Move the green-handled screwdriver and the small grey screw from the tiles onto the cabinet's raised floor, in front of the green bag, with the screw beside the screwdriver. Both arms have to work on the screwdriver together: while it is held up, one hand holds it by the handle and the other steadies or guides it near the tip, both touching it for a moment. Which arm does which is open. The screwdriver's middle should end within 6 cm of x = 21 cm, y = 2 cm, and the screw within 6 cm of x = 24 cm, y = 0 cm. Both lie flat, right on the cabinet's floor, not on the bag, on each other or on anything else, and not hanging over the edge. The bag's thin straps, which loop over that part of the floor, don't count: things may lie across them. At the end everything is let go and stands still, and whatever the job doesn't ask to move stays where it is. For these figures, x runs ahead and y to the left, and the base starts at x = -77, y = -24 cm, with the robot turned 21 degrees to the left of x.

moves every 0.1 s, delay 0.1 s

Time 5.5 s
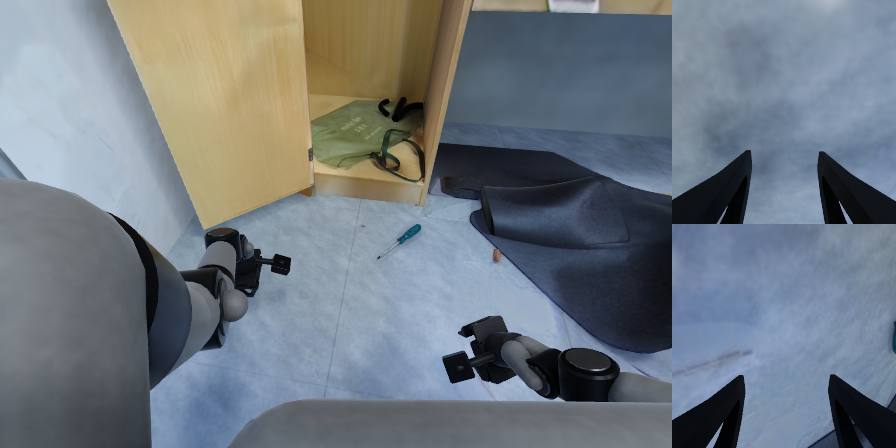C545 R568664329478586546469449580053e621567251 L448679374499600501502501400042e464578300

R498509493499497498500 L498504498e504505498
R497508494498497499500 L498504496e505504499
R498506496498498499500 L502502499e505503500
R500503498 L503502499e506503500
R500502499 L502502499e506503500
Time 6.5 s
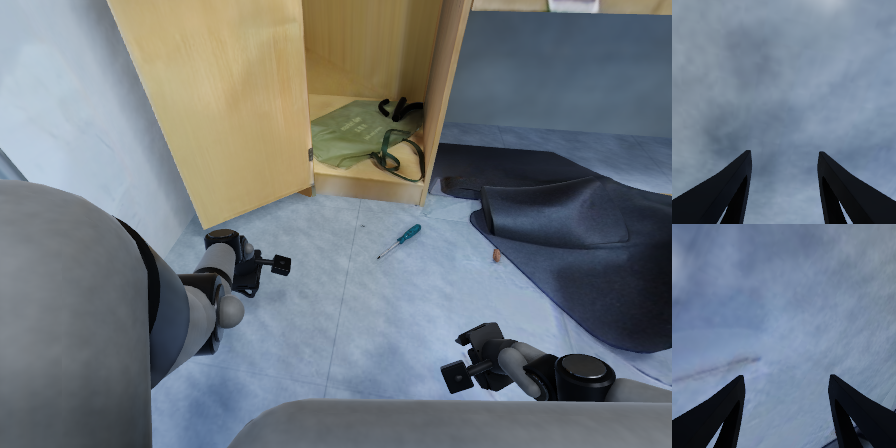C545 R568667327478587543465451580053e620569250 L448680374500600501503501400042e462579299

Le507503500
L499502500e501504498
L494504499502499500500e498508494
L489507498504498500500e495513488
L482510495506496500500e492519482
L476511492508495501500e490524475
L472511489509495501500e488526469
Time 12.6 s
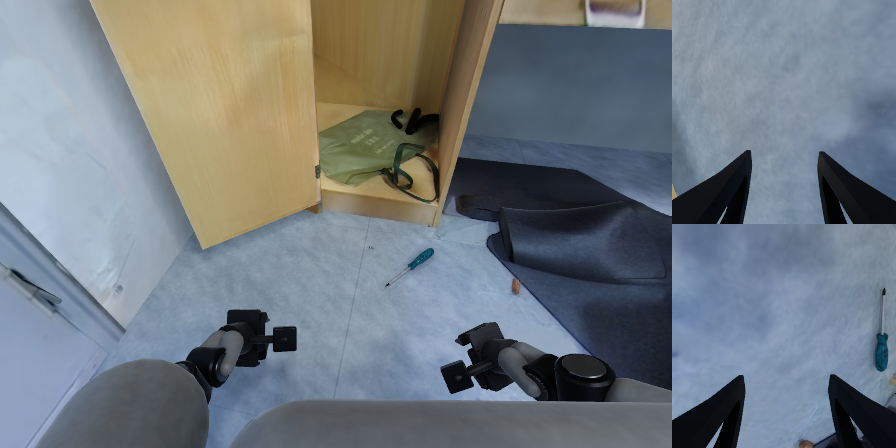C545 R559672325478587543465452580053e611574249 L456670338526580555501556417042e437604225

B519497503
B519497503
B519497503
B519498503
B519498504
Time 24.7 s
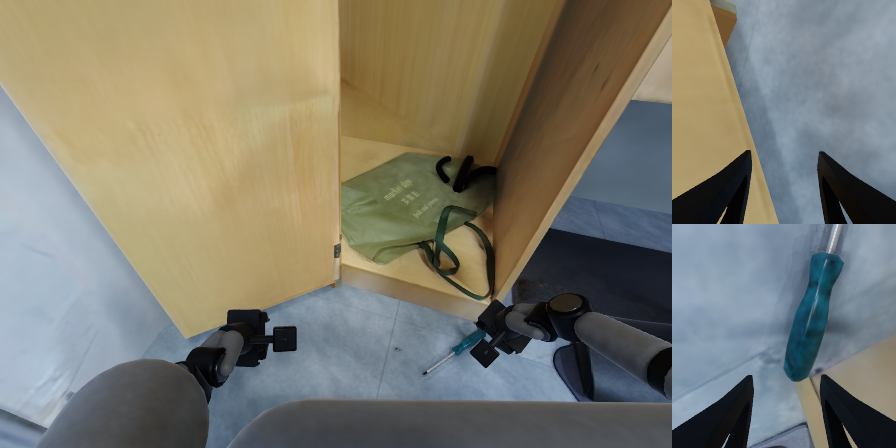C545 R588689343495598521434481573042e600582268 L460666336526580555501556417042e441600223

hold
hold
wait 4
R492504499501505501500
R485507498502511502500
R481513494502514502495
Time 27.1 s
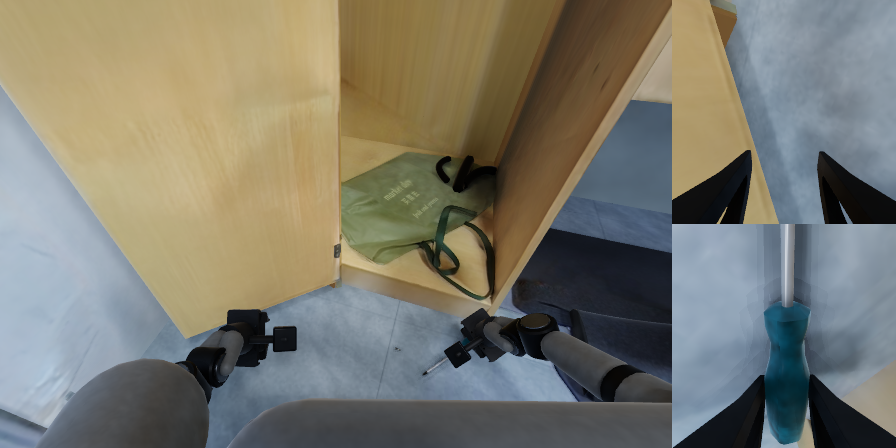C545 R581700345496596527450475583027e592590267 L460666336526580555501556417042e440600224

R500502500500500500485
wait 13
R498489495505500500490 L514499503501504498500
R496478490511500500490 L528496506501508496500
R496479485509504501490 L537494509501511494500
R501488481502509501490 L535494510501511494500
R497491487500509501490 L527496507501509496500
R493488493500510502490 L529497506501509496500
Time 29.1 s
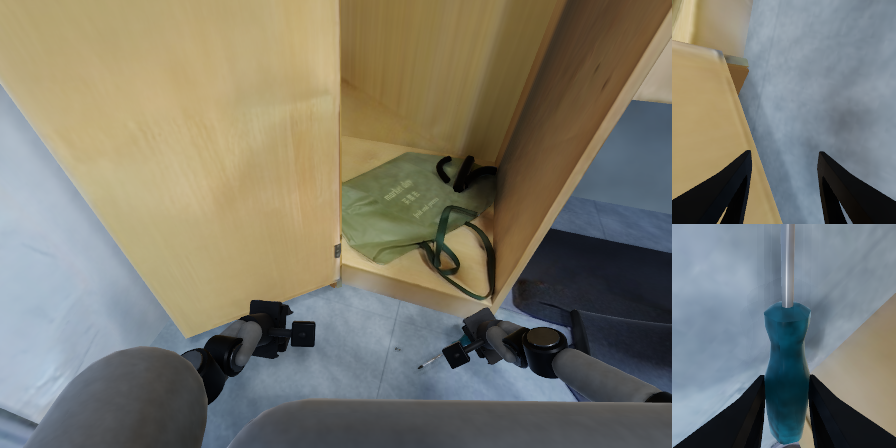C545 R578690343497591541457462582027e599588257 L474663339539576552494559419042e440601229

R491488494499513503490 L532497507500510495500
R493492492498512503490 L529496507500509495500
R493492492497512503490 L528494509501509495500
R493490493497514504490 L533496508501510495500
R492490495498511504490 L531496507500509495500
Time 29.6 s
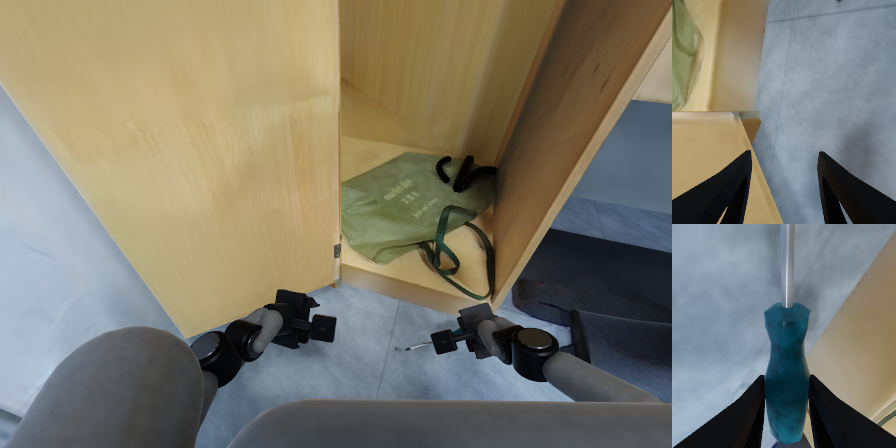C545 R573682343501591542478459589027e600589253 L489660342553571545485561422042e440601236

R493489496499512503490 L529494509501509496500
R493488495499514503490 L531495509501510495500
R492490496499512504490 L530495507501510495500
R490490496498512504490 L529495508501509496500
R490488496498514504490 L533494509501510495500
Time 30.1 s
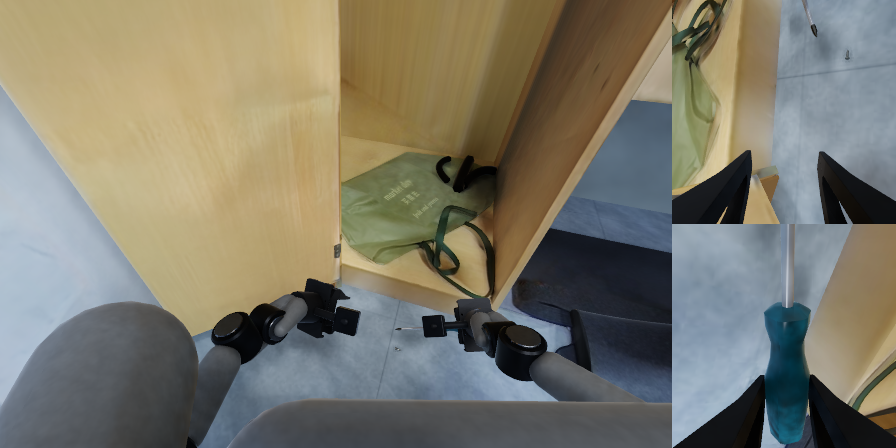C545 R570676343505590542499458591027e599591250 L504657345566566537478563426042e443602247

R488489497499511505490 L531494507501509495500
R487489496499512505490 L529495509501509496500
R488490493498514505490 L532497509501510496500
R487490496498511504490 L530497508501508496500
R489494496499506503490 L523503508501503498500
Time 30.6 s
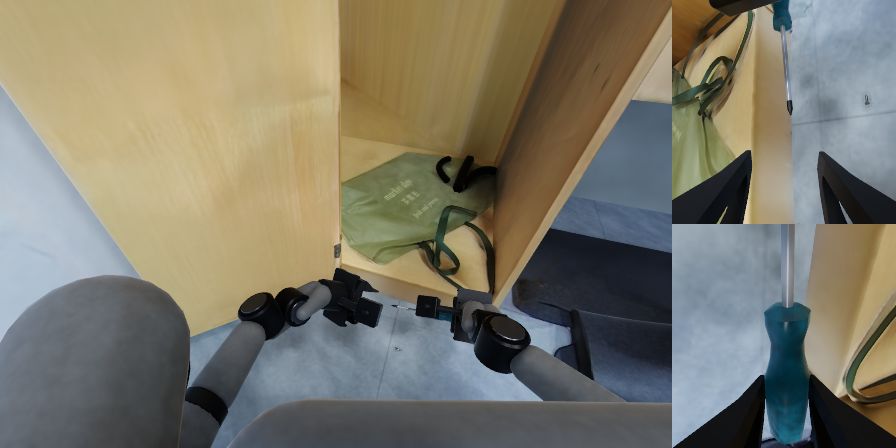C545 R566668343509591541523458588027e595594249 L519655348576560526471566431042e448603258

R493498496499504502490 L518511506
R495497497499503502490 L518512504
R495499497498502502490 L515509503
R495501496 L511505505
R496502496 L510505503
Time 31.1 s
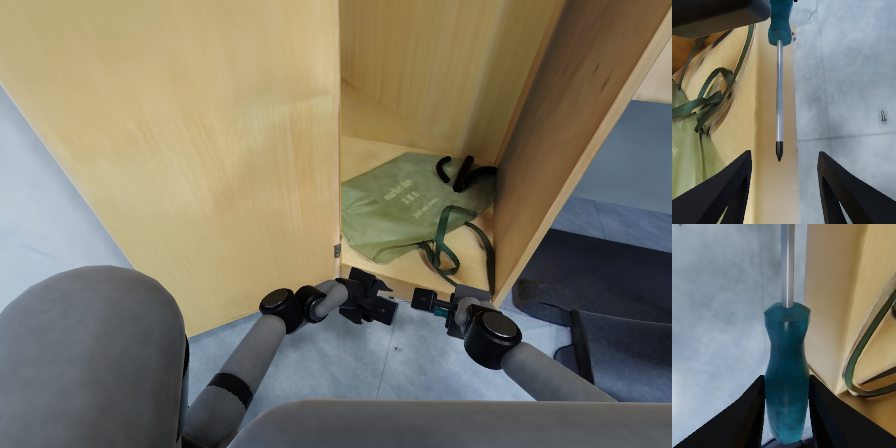C545 R564666343510591541530458586027e593595249 L527659351576560525471566431042e454603263

R497502496 L509506501
R497502496 L509505502
R497502496 L508505502
R498502497 L509504502
R499502498 L508504501
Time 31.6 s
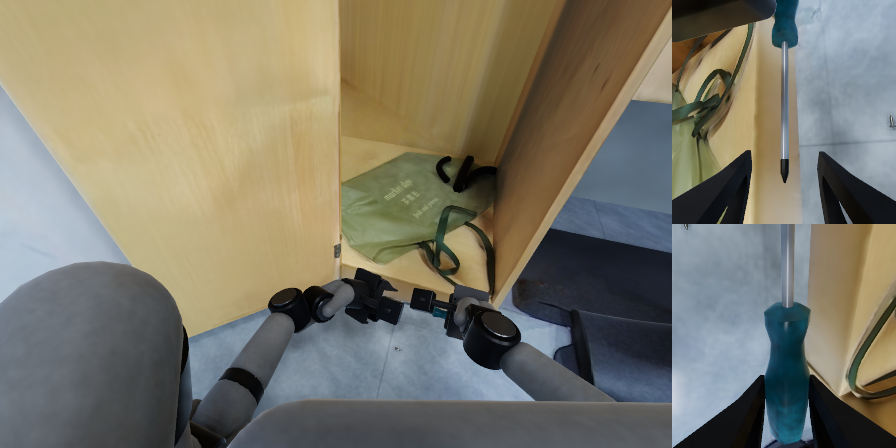C545 R563666342509591540530459586027e593595249 L530661352576560525471566431042e457603265

L506503500
L503501500
L502501499
L502501499
L502501499
L502501499
L502501499
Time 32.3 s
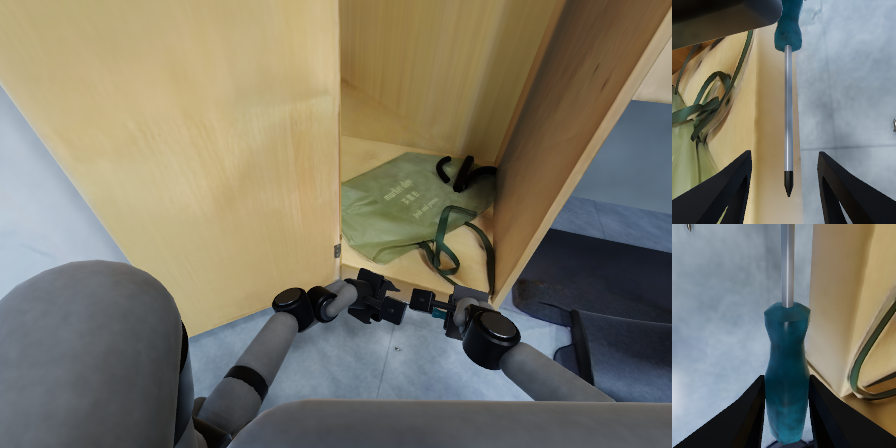C545 R563666342509591540530460586027e593595249 L531662352577559525471567431042e458603266

L501501500
hold
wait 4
L500503499500500500495
L500503498500500500495
L500503498500500500490
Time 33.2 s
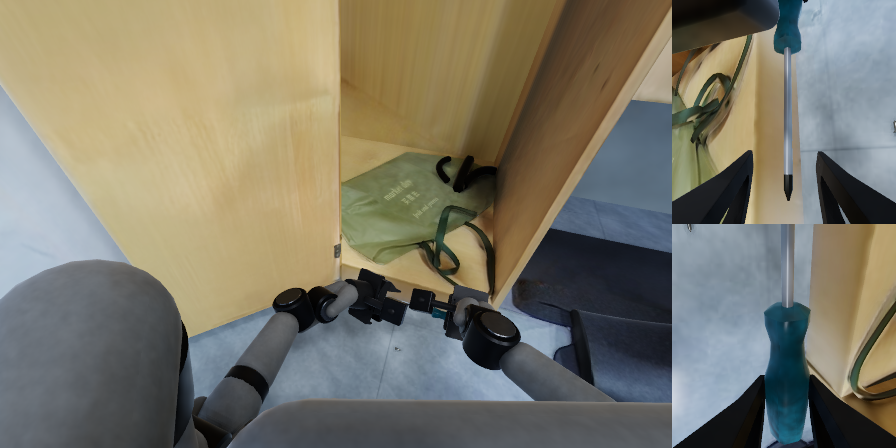C545 R563666342509591540530460586027e593595249 L531662352577559525471567432038e458603266

L500502499500500500490
L500501499500501500490
L500502499500501500490
L499502499499500500490
L499501500500500500490
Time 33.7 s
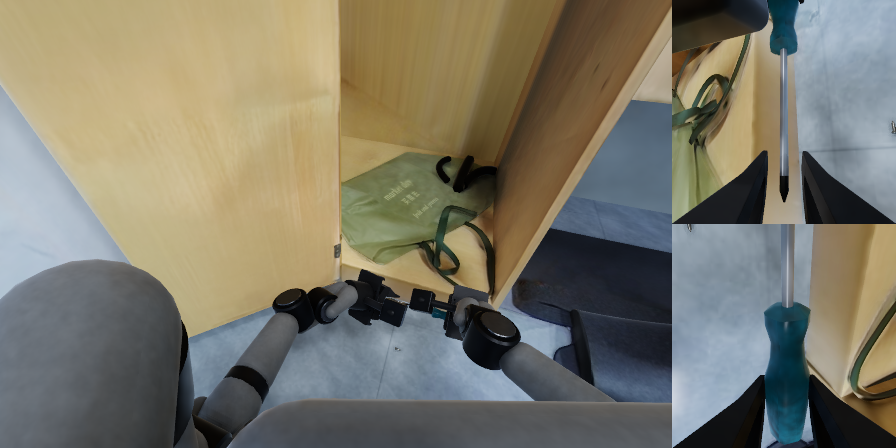C545 R563666342509591540530460586027e593595249 L531663351577559524470567432019e458603267

L500501500500500500491
L500501500500500500493
L500501500500500500495
L499501500500500500495
L500501500500500500495
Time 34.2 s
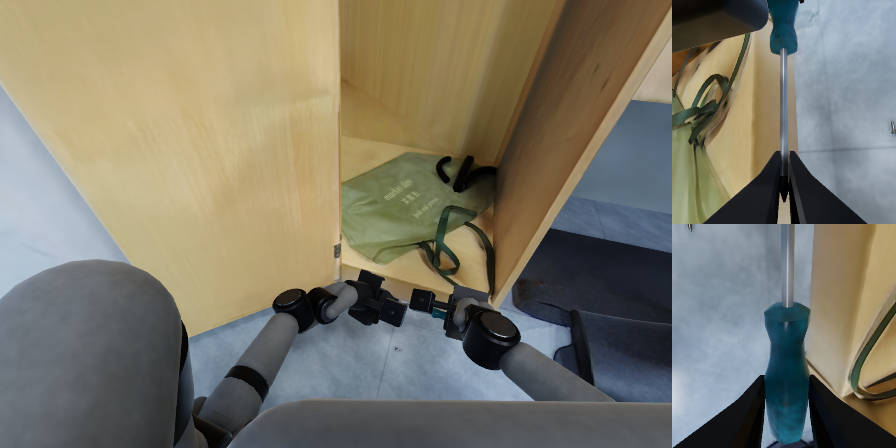C545 R563666342509591539530460586027e593595249 L531663351577559524470567432005e458603267

L500501500500500500495
L500501500500500500505
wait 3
L500501500500500500523
L500501500500500500523
L500501500500500500515
hold
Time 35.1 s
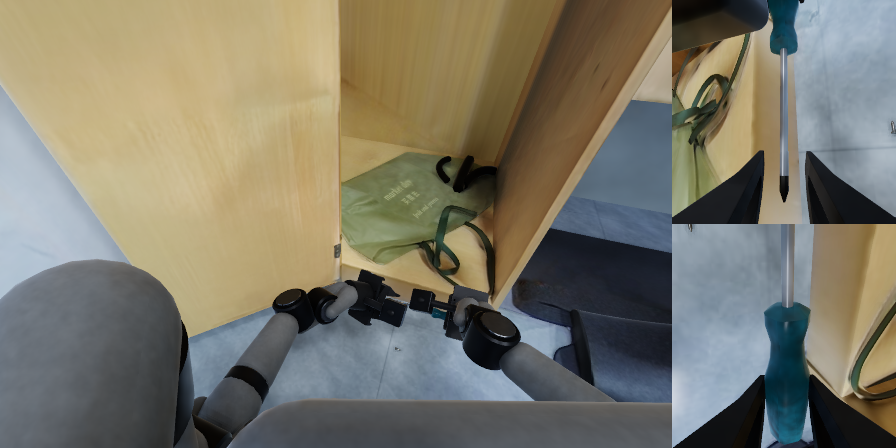C545 R563666342509592539530460586027e593595249 L531663351577559524470567432026e458603266

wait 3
L493495498
L486490496
R502501504500501499490 L474491492499498501500
R503501508499501499490 L464495489498495503500
R503502508 L470500490498496503500
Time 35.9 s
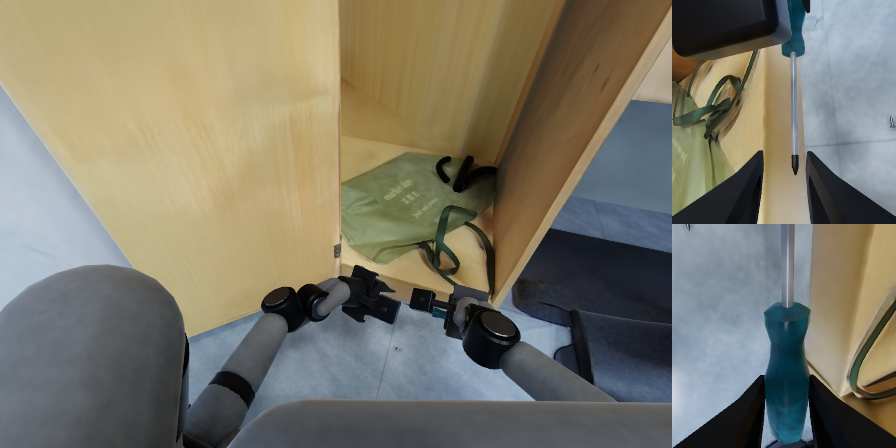C545 R563666342509592539530460586027e593595250 L526656350577558526471568432027e453603262

R504501516497501499490 L471505489498494504500
R507503523494501498490 L466507491498491505500
R509501531494501498490 L461509490497489506500
R506499534495501498490 L461512488497489506500
R506500532494502498490 L464509487497490505500
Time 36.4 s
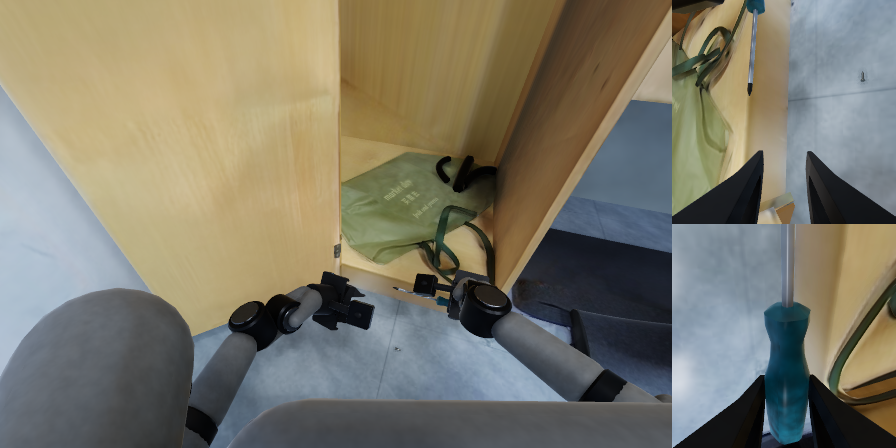C545 R568668352514594531531466589027e591594261 L510656347568564535476565428027e445603250

R506500531494501499490 L462509489497489506500
R505500531495501499490 L462509490497489506500
R506501530495501498490 L463509488498489506500
R508500531495502498490 L463509488497489505500
R505500524497501499490 L463509488497489505500
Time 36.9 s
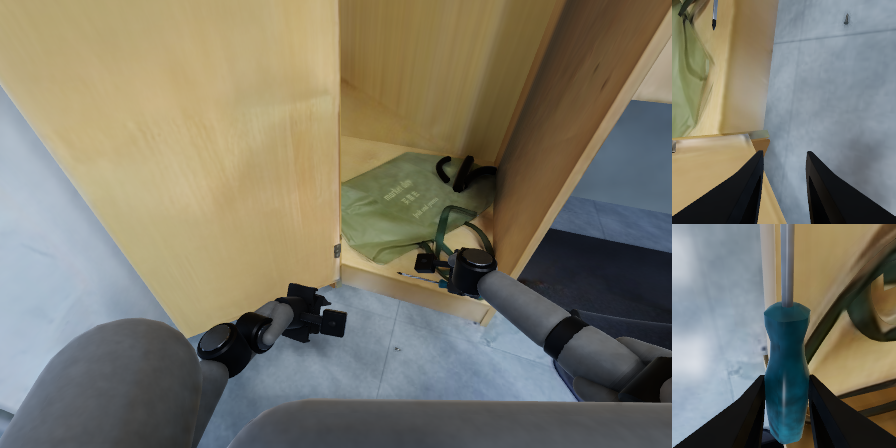C545 R573670365518596519532476591027e584590276 L491659343554571545485561422027e441602238

R501502516 L462508489498489506500
R499507509 L463508488498490506500
R501510505 L465508489498490505500
R501507505 L468507491498490505500
R500504507 L474506492498492504500
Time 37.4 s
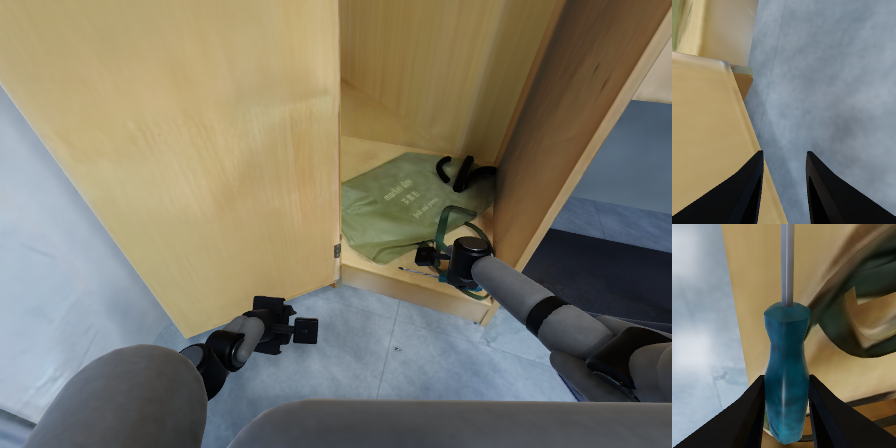C545 R574673370518597516533478592027e578588282 L473661339539576552494558419027e439600228

R500503506 L478505493498494503500
R500502505 L482505495499495502500
R501501504 L486504496499496502500
R501500504 L489503496499496502500
R501500504 L489503497500496502500
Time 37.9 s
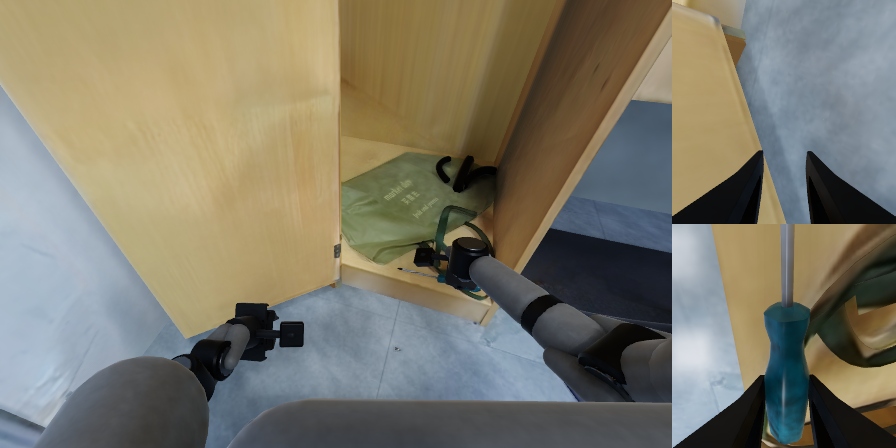C545 R574674371518597517533478592027e577588283 L465662337531578554499557418027e440600224

R501500504 L490503498500497501500
R501500504 L489504498499497501500
R500501503 L488503499499497502500
L489503497499497502500
L492503497
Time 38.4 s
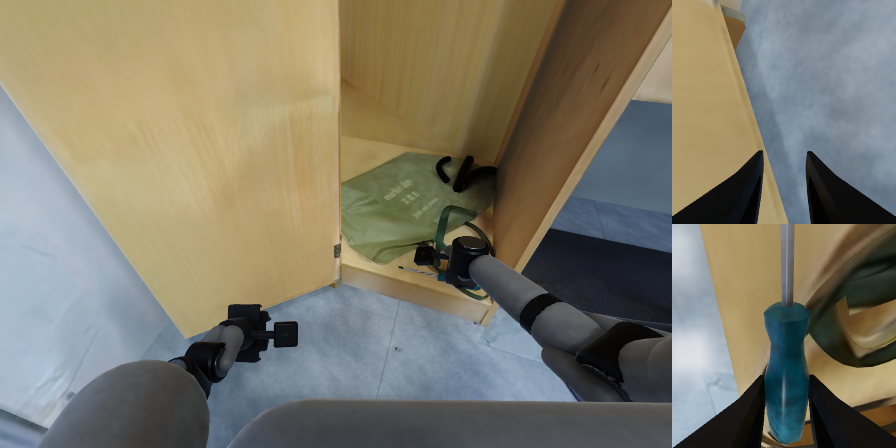C545 R574674372518597517533477592027e576588284 L461662337527579555501557418027e440599223

L496502498
L497502500
L497502500
L497502500
L497502500
L498502500
L498502500
L499502500e496499501
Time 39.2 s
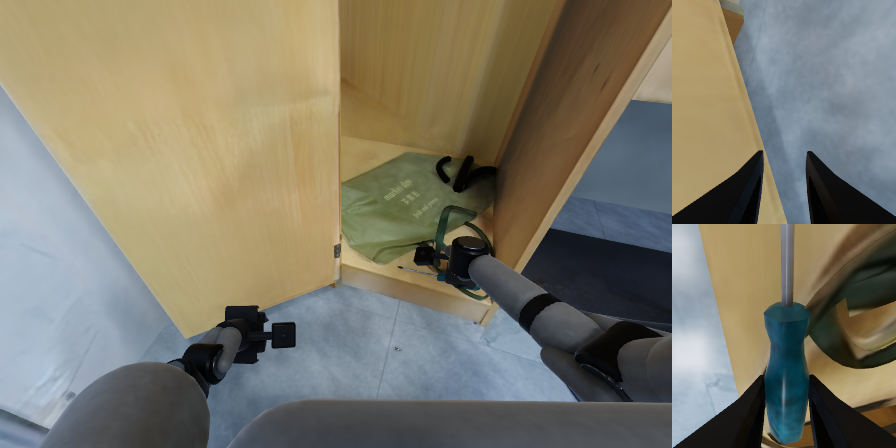C545 R574674372518597518533477592027e576588284 L460663336526579555502557418027e440599223

hold
hold
hold
hold
R500501500499500500514
